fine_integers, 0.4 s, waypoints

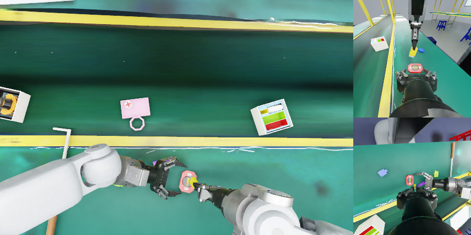R 339 -88 120, 13 34 -93, 18 92 36, 7. L 343 -60 22, -18 -75 -64, -97 24 -1, 81. Camera 430 12 868, 13 -6 -99, 0 -100 6
33929,-8806,11975,3061,29818,5462,748,34345,-5988,2197,14569,-18648,6941,8054

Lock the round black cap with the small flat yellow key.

34167,-8029,8204,3739,33184,2355,0,34120,-6100,1393,14630,-18649,6827,3924
